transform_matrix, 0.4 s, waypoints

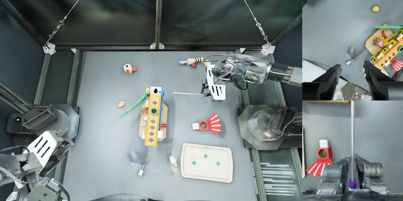R 121 -186 129, -11 13 -99, 99 1 -11, 6. L -123 275 304, 18 -32 -93, 67 -65 35, 36. Camera -146 29 828, 32 1 -95, 1 -100 0
right matrix: 0.000 0.994 -0.113 0.121 0.992 0.014 0.127 -0.186 0.128 -0.112 -0.985 0.129; gripper: 0.006
left matrix: 0.718 0.674 0.176 -0.123 0.689 -0.650 -0.322 0.275 -0.102 0.352 -0.930 0.304; gripper: 0.036

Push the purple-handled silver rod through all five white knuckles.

right matrix: 0.289 0.885 -0.366 0.079 0.884 -0.100 0.457 -0.084 0.367 -0.455 -0.811 0.236; gripper: 0.000
left matrix: 0.597 0.548 0.586 -0.078 0.802 -0.416 -0.428 0.195 0.009 0.725 -0.688 0.298; gripper: 0.035
